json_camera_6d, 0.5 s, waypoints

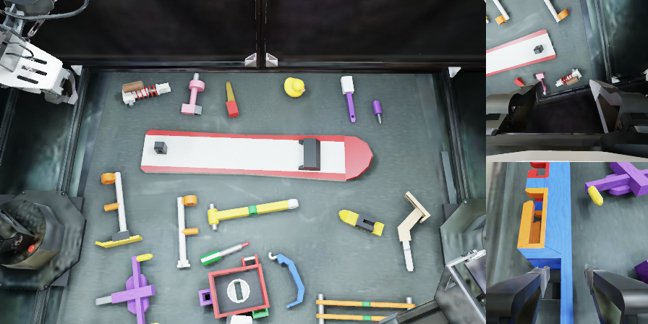R -73 353 735, -68 19 71, 10 -93 35, 33. L -311 -113 662, 16 18 97, -93 -30 21, 61. Camera 849, -4 -35 -94
{"right": {"position": [-0.073, 0.353, 0.735], "rotation": [-0.725, -0.304, -0.618, 0.096, -0.933, 0.346], "gripper": 0.033}, "left": {"position": [-0.311, -0.113, 0.662], "rotation": [-0.326, 0.938, -0.118, -0.932, -0.298, 0.206], "gripper": 0.061}}

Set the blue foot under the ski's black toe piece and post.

{"right": {"position": [-0.073, 0.354, 0.735], "rotation": [-0.725, -0.302, -0.619, 0.093, -0.933, 0.347], "gripper": 0.000}, "left": {"position": [-0.312, -0.117, 0.659], "rotation": [-0.313, 0.943, -0.110, -0.936, -0.287, 0.205], "gripper": 0.061}}
